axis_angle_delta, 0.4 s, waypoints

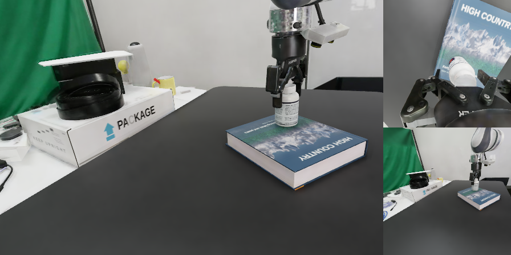R 475 -210 100, -1 0 -100, 25 97 0, 90. Camera 325 425 326, 53 -75 -40, -84 -54 -12

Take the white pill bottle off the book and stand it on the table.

position: 0.0 0.0 -0.3; rotation: 0.45 -0.77 0.45 0.1; gripper: 4.6
